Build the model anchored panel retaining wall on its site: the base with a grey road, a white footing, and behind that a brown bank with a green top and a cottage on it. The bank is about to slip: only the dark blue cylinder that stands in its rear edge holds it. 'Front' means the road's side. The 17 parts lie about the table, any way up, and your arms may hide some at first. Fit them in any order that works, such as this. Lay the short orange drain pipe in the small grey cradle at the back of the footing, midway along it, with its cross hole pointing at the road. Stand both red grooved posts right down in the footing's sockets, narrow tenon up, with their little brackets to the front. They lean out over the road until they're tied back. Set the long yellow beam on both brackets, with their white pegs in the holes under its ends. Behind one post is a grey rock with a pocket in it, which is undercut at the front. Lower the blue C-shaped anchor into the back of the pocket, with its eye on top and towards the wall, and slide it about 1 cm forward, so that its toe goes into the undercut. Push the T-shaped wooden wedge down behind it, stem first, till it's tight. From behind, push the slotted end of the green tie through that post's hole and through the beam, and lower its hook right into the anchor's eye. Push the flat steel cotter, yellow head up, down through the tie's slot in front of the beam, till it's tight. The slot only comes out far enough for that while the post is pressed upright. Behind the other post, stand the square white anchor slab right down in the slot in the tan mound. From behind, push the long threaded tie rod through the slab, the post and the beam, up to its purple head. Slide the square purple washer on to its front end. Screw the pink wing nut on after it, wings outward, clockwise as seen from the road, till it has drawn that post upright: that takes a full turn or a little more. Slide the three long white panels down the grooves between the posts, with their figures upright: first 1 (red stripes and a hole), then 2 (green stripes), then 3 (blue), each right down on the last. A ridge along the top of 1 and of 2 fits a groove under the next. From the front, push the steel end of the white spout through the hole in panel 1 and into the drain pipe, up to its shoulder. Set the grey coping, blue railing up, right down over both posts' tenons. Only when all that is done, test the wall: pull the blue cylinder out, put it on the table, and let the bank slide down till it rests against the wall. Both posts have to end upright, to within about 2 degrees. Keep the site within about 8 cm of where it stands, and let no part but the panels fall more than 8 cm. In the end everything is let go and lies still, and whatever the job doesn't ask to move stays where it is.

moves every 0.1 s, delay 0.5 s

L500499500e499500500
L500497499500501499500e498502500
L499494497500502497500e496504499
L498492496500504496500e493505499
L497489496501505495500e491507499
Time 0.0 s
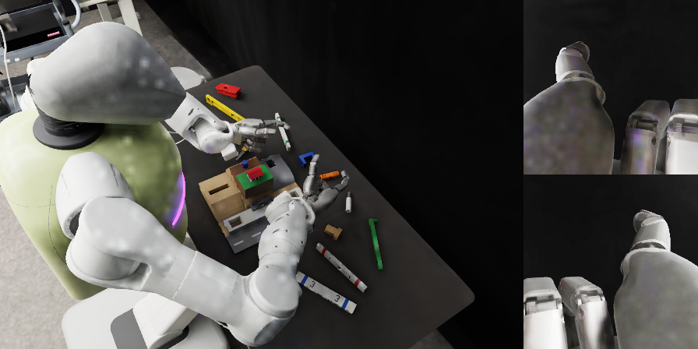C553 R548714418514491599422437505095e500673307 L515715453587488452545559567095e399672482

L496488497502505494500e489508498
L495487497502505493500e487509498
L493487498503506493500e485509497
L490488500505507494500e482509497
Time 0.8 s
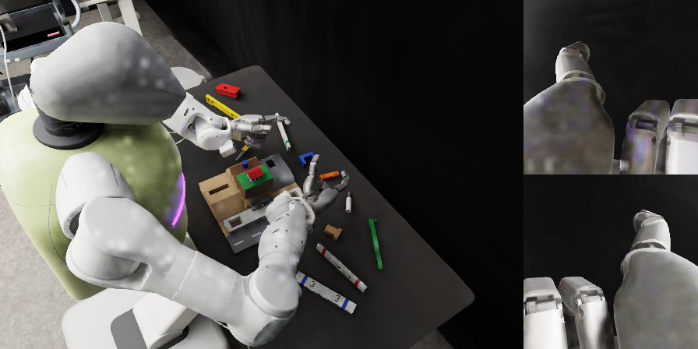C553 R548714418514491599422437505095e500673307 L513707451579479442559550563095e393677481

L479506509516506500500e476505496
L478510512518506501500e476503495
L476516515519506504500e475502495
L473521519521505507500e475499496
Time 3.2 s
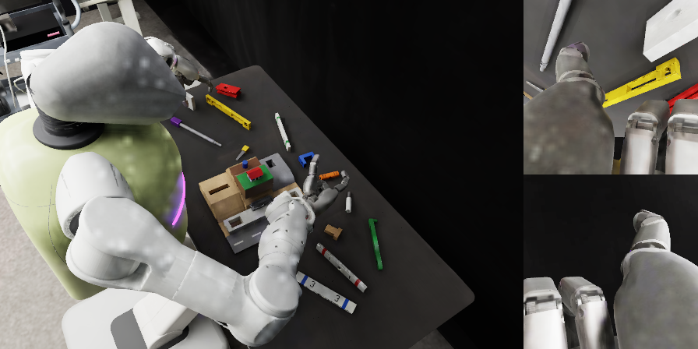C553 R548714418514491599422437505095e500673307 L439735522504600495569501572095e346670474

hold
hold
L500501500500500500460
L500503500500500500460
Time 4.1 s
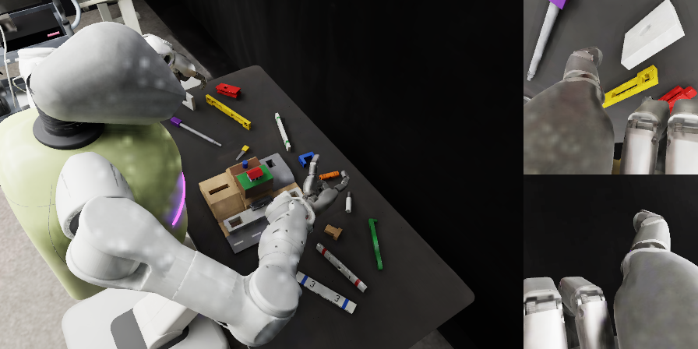C553 R548714418514491599422437505095e500673307 L436734526499600500568500574061e346669474

L500504500
L500508500
L499512501
L499511500500500500492
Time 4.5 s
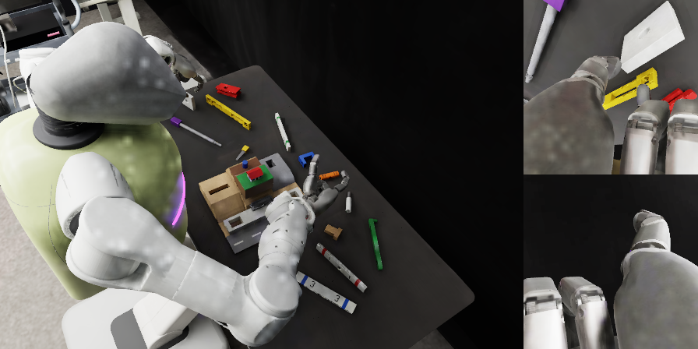C553 R548714418514491599422437505095e500673307 L436735526499600500567501574031e346669474

L500508500500500500492
L500507501500499500493
L500506500
L500503500
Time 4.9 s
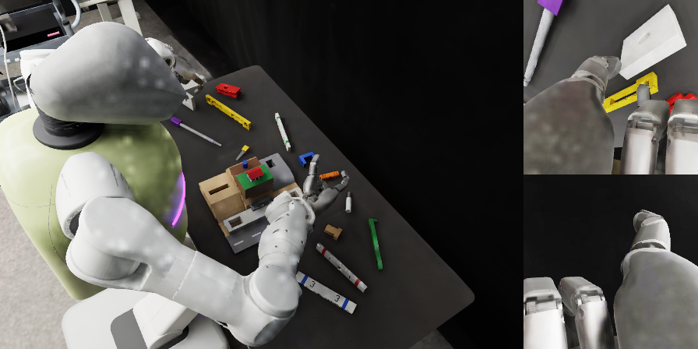C553 R548714418514491599422437505095e500673307 L436738526499600500567501574031e346670474

hold
L500500501500500500480
L500500501500500500480
L500500500500500500491
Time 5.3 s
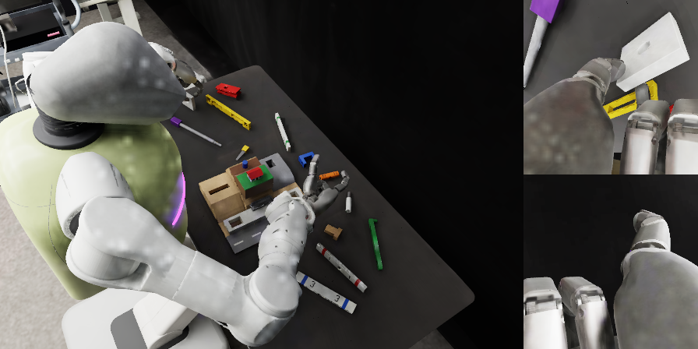C553 R548714418514491599422437505095e500673307 L435742526499600500567501574022e347671473

L500500500500500500491
L500500500500500500491
L500498500
L500497500
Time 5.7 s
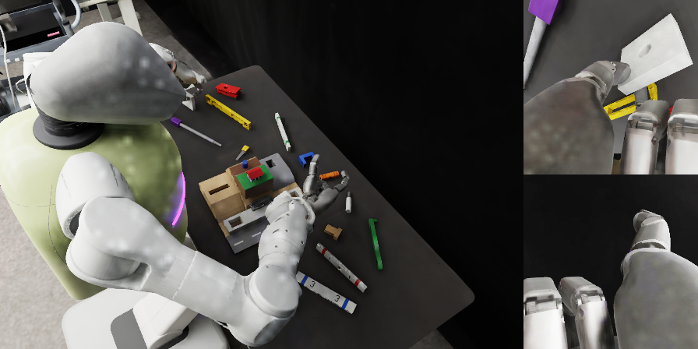C553 R548714418514491599422437505095e500673307 L435742526499600500567501574012e347672473

L500494500
L500491500
L500479500
L500468500
L500465500
L500466500
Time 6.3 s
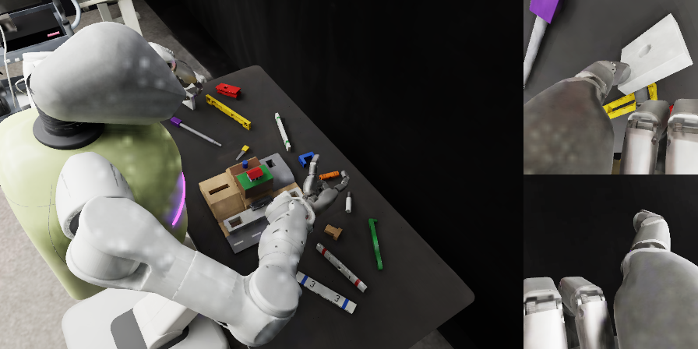C553 R548714418514491599422437505095e500673307 L435741526499600500567501574012e347671473

L500481500
L500496499
hold
hold
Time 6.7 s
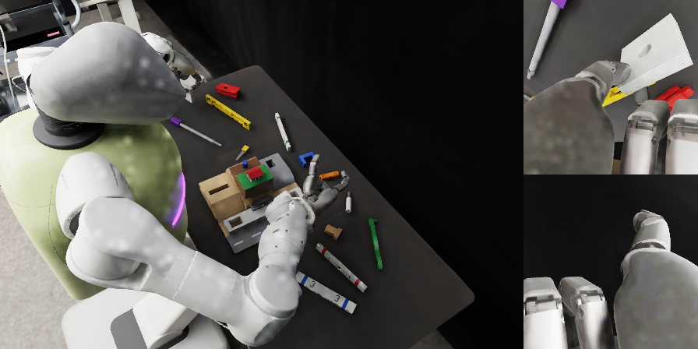C553 R548714418514491599422437505095e500673307 L435731526499600500567501575012e345668474

hold
hold
L505502490499503499491e500501499
L520507462495510497491e501505498
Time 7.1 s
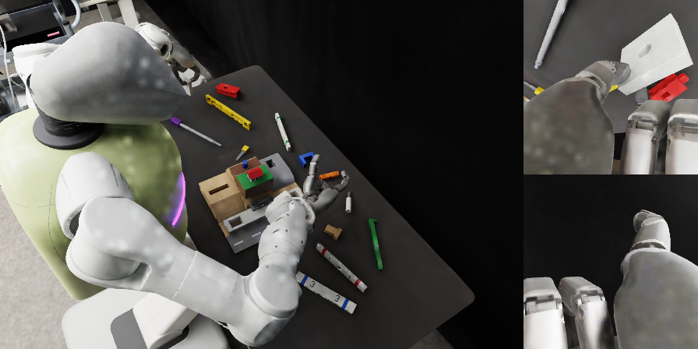C553 R548714418514491599422437505095e500673307 L435724526499600500567501575012e344666474

L536512425489518494491e503510498
L545509393484524491491e505513497
L543500370481528489491e507515497
L533488359480529488491e508516496
L519476361480529488491e508516496
L506469378481526489491e509514497
L497470407484520491491e507510498
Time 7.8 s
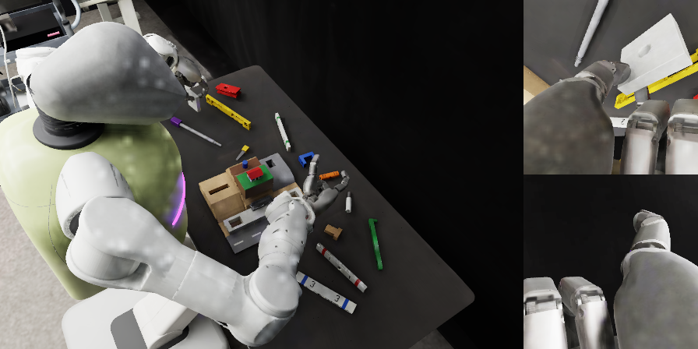C553 R548714418514491599422437505095e500673307 L446728502504599488580504560012e345669473

L495479445490512494491e504506499
L498491480496504498491e502502499
L500498496
hold
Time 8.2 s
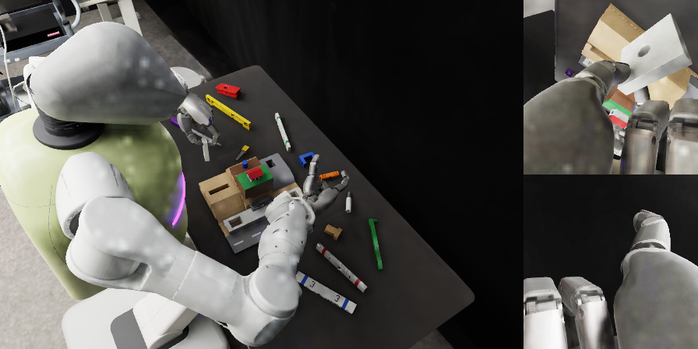C553 R548714418514491599422437505095e500673307 L457721443508590456598501520012e348675472

hold
hold
L501500500e501500501
L503499497500501498491e504501501
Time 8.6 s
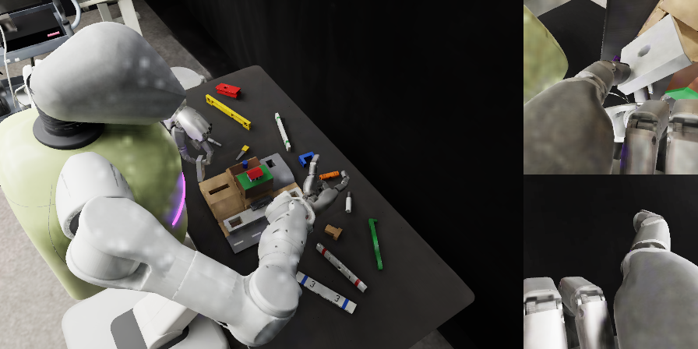C553 R548714418514491599422437505095e500673307 L456714423506583445600496505012e350678471

L506497494500503497491e507503502
L508496490500505496491e511505504
L510496487500506494491e515505505
L512495485500508493491e518505506
L513494482501509493491e522505508
L513494480501510492491e524503509
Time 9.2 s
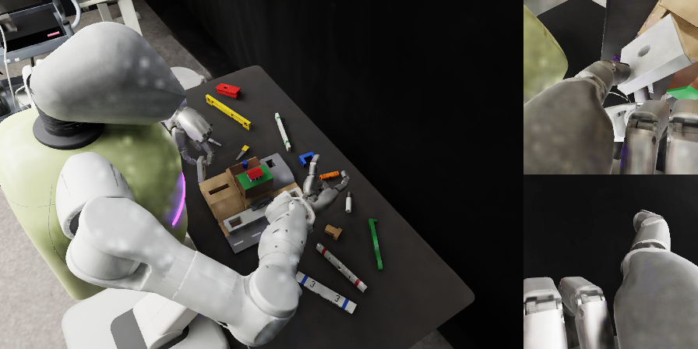C553 R548714418514491599422437505095e500673307 L457714422507583444600495504012e351678472

L512495479502512491491e526501509
L510496478503514491491e529499510
L508497478504515492491e531496511
L507499480506515492491e532493511
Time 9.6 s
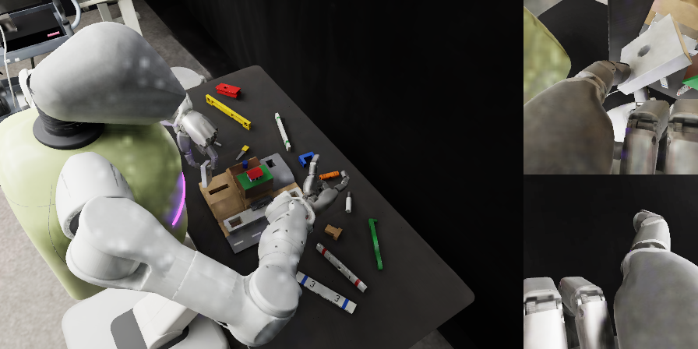C553 R548714418514491599422437505095e500673307 L461712416508582444599486494012e358680474

L505502483507516492491e531489511
L502505486508516492491e531485511
L500508491510516493491e530482511
L499511496511516494491e529479510
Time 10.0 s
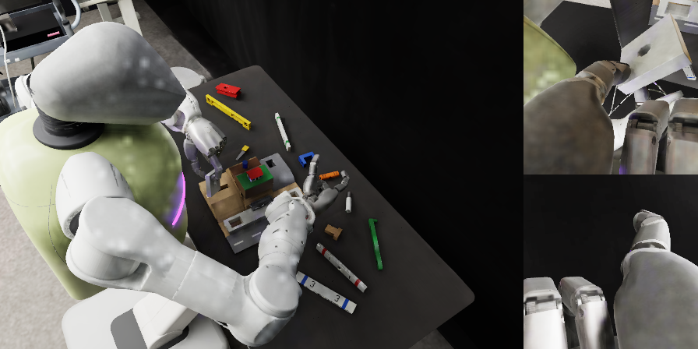C553 R548714418514491599422437505095e500673307 L465711406507583445593475474012e369680478

L498513502512516494491e527476509
L497515508513515495491e524474508
L497515513513513496491e521473506
L498514517513512497491e518473505
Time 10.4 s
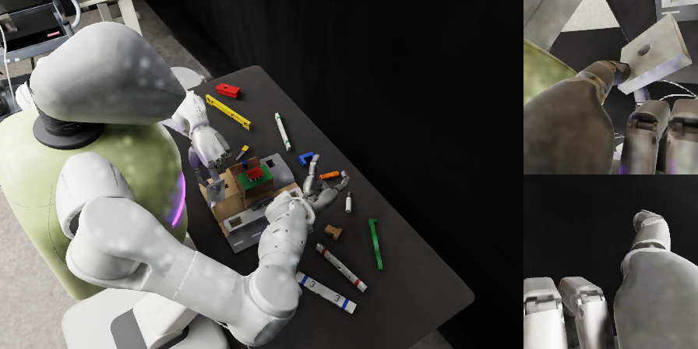C553 R548714418514491599422437505095e500673307 L466713399504588453581470450012e382675482

L498513521513511498491e516474504
L498512524512510498491e512475503
L499510524511508498491e509477502
L499508523510506499491e507480501
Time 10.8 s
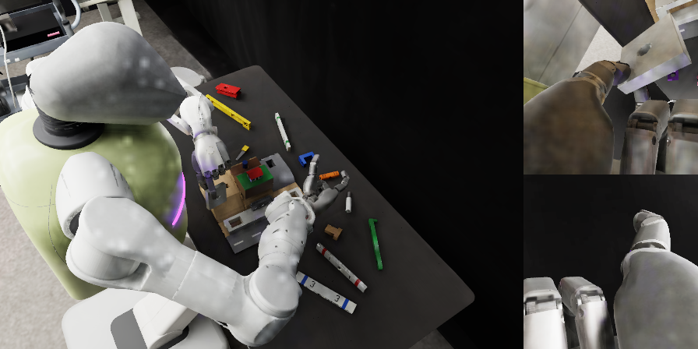C553 R548714418514491599422437505095e500673307 L464719401502595469566476428012e393665486

L499505520508505499491e505483501
L500503515505504499491e503488500
L500502509503502500491e502493500
L500501503e501497500
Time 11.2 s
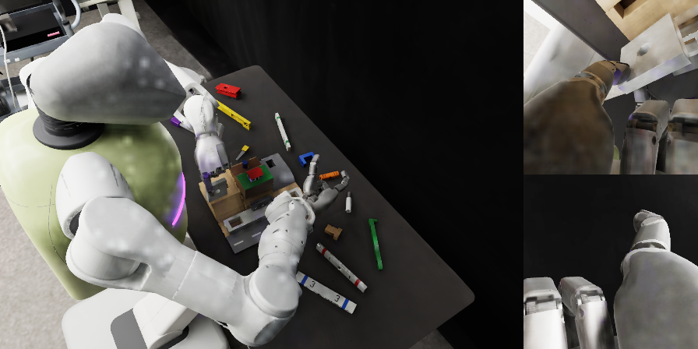C553 R548714418514491599422437505095e500673307 L463725410501599487553488416012e399654488

hold
hold
hold
hold
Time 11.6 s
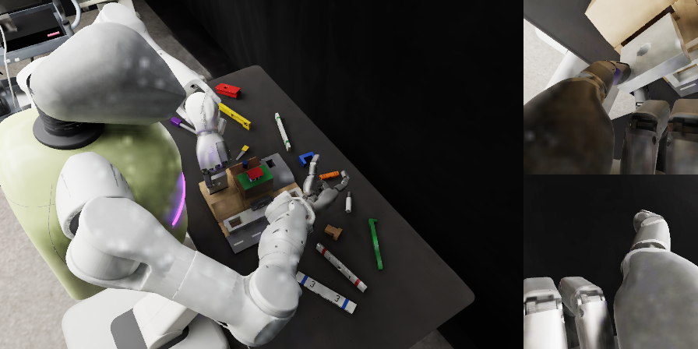C553 R548714418514491599422437505095e500673307 L463727417502600497547496412012e401648488

L501500501499501499491
hold
L500501501
L500503500e509485498
L500503500e511481498
L502502500
L501503500
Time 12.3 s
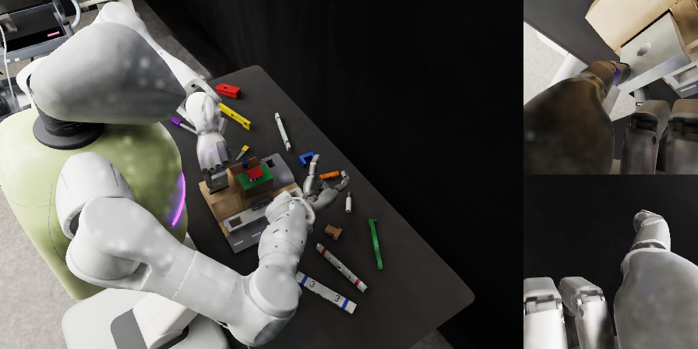C553 R548714418514491599422437505095e500673307 L463727417502600497546496411012e402647488

L500503500
L500503500e510485496
L500504500e513481495
L500503501
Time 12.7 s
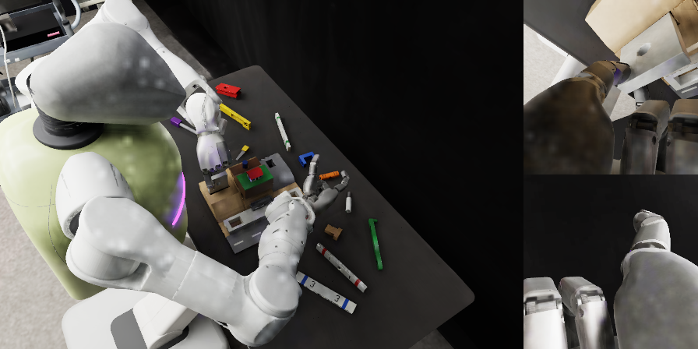C553 R548714418514491599422437505095e500673307 L463728418502600497546496411012e404643487

L500504501
L500505501e508490496
L500505501e510487495
L500503501
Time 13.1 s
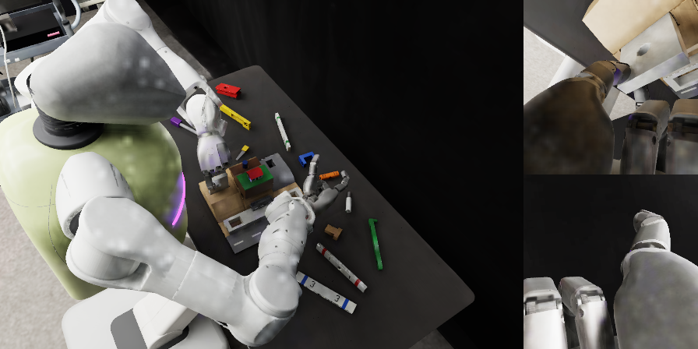C553 R548714418514491599422437505095e500673307 L463730417503600496546495411012e407640486

L500503501
L500503501
L499503501e508490495
L499502501e508490495
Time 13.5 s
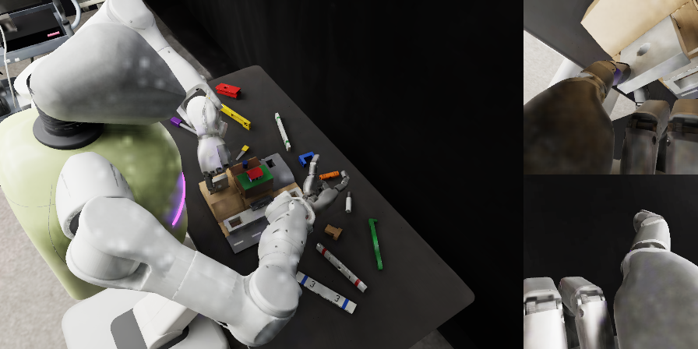C553 R548714418514491599422437505095e500673307 L463731417503600496546495411012e410637485

hold
L500500500
hold
hold
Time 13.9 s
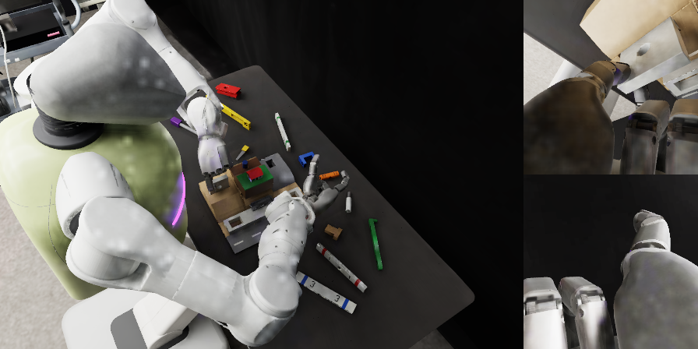C553 R548714418514491599422437505095e500673307 L463732417503600496546495411012e411636484

hold
L500500500500500500514
L500500500500500500508
L500500500500500500505
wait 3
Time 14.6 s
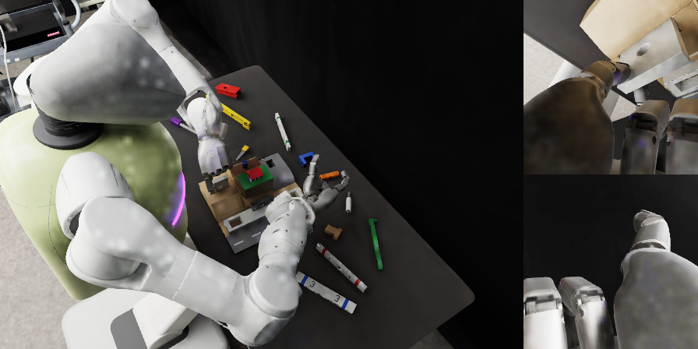C553 R548714418514491599422437505095e500673307 L463732417503600496546496411012e413633483

L501499501500500500510
L502499502500500500510
L501490502500500500506
L500482500e497483498
L501479500e497480497
L501479500
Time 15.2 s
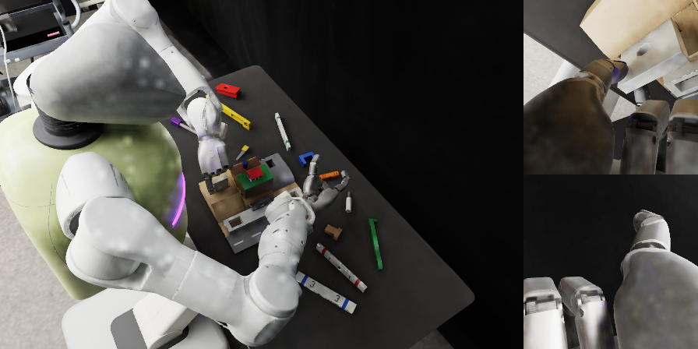C553 R548714418514491599422437505095e500673307 L463732417503600497546496411018e413633483

L500473500500500500540
L500467500500500500540
L501465500500500499524
L501465500500500499507e488475495
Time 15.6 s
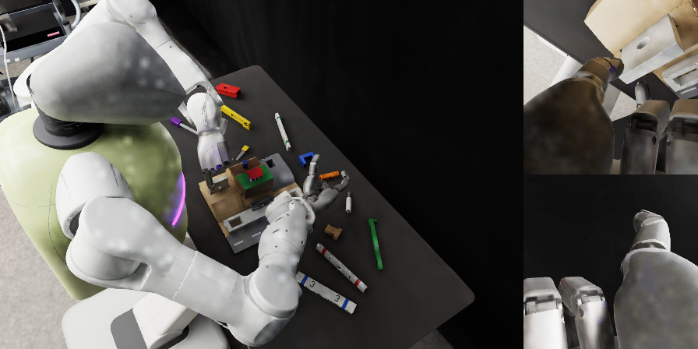C553 R548714418514491599422437505095e500673307 L463727418502600497546496411025e412629483

L500480501e495481495
L500495500
hold
hold
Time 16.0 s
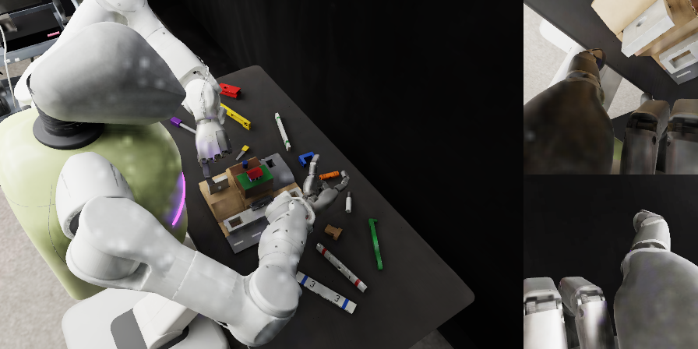C553 R548714418514491599422437505095e500673307 L463715418502600497546496411063e408622483

hold
hold
L504500501499498500500e502501500
L516501503499494499500e506504500
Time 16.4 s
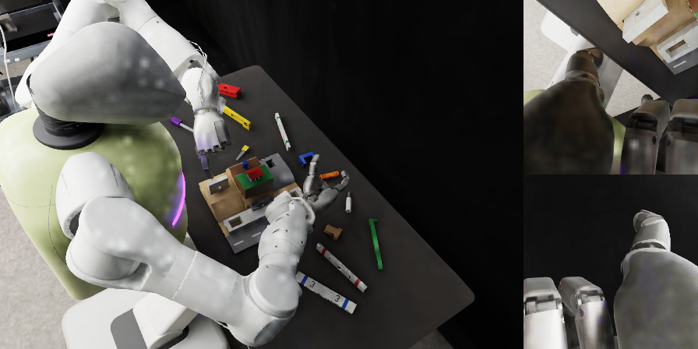C553 R548714418514491599422437505095e500673307 L463708418503600497546496411067e405617482

L532503505499490498500e511509499
L546504508498485497500e517514499
L557505510497480497500e520518498
L566506513496477497500e523522496
L571507517495474496500e524526495
L572509521493471497500e524530494
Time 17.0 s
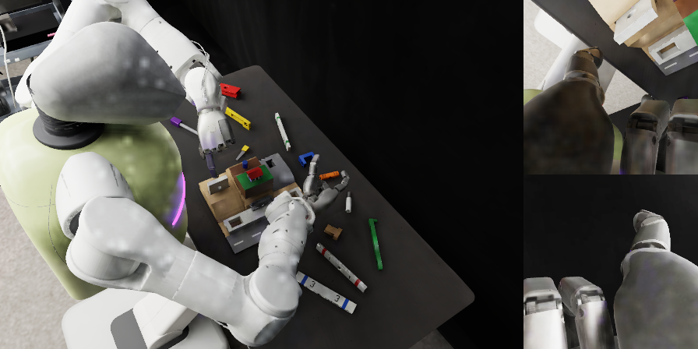C553 R548714418514491599422437505095e500673307 L469709419504600496551494414067e407618482

L570512525492469498500e524534492
L565517530492467499500e522537490
L556522534491466501500e519539488
L545528536490466503500e517539486
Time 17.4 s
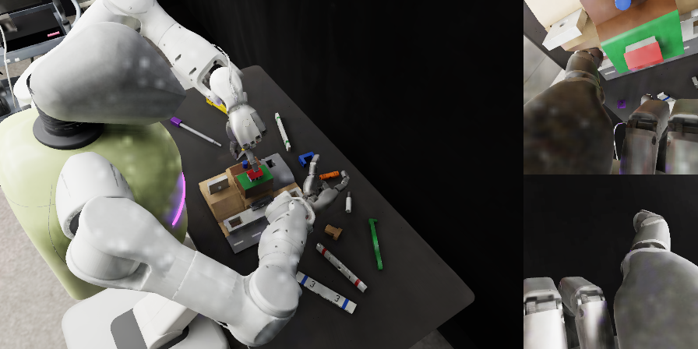C553 R548714418514491599422437505095e500673307 L495710424512599493575487435068e416627480

L534534537490467505500e514539485
L522538537490469507500e510537485
L510541534490472508500e507534485
L501540529492476507500e504529486
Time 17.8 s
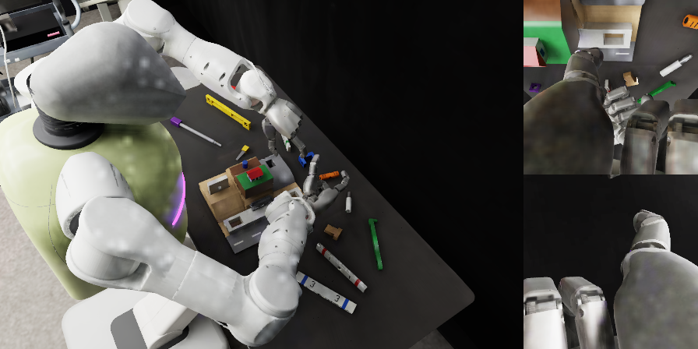C553 R548714418514491599422437505095e500673307 L525715437519598489596479480068e425641477

L496536523493480507500e503523488
L494528516495486506500e502517491
L495516508497492504500e501510495
L498506503499497502500e500504498
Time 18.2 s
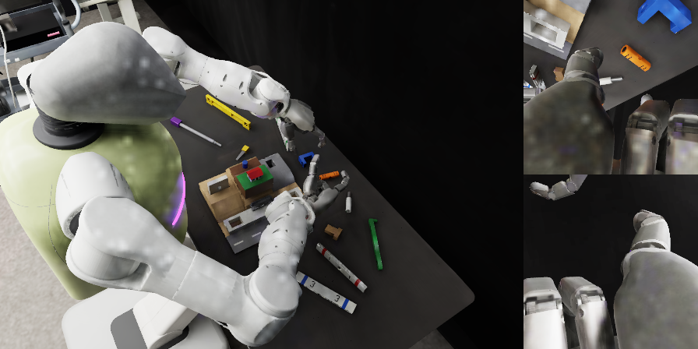C553 R548714418514491599422437505095e500673307 L538730453518597484595487530068e430657471

hold
hold
hold
hold
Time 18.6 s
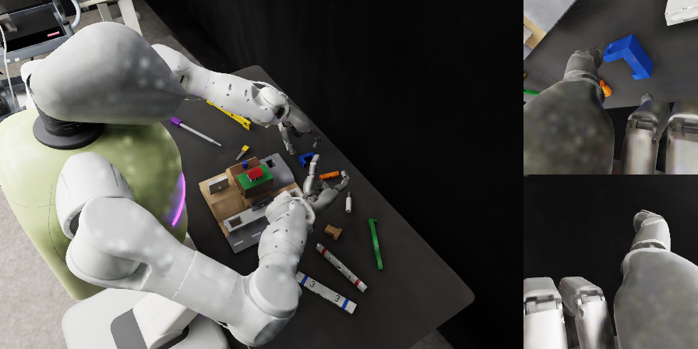C553 R548714418514491599422437505095e500673307 L537743462514597479584499554068e432665466

L500486500500500500460
L500470500500500500460
L500478502500499499460
L500495502500500499474
L500501501500500500490
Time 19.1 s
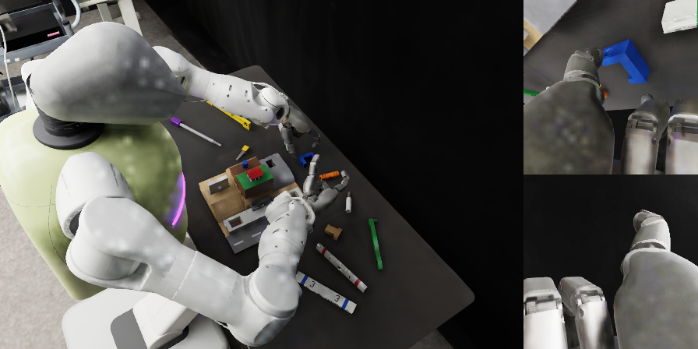C553 R548714418514491599422437505095e500673307 L537744463514597479584500555068e431666466

hold
hold
hold
hold
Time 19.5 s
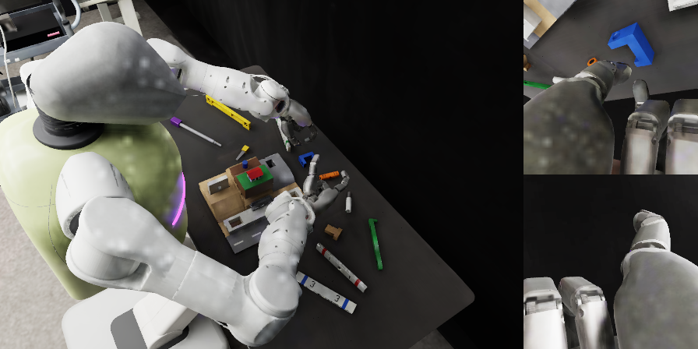C553 R548714418514491599422437505095e500673307 L537736463514597479584500555006e430663469

L502502501501500498500e500503499
L506507504503502494500e499511496
L509514506506503490500e497520493
L508519506507504489500e496524491
L504520505506504490500e496522491
L501514503504503494500e497514494
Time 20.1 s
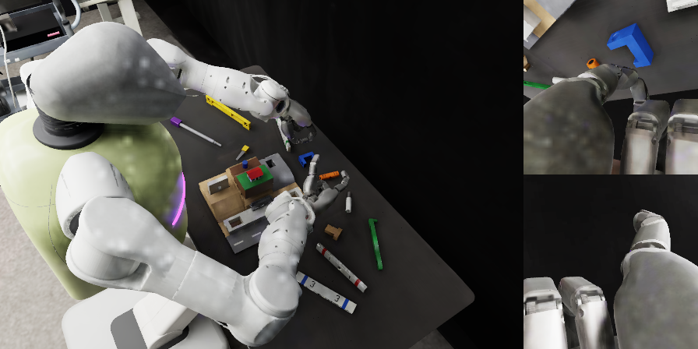C553 R548714418514491599422437505095e500673307 L537736463515597479584499555000e430664469

L500506500e499505498
hold
hold
hold
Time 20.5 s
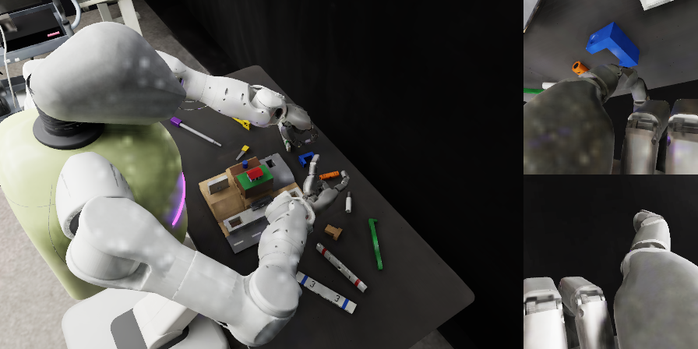C553 R548714418514491599422437505095e500673307 L540742466527595487585483550000e429670466

hold
L500501500
L500502500
L500504500
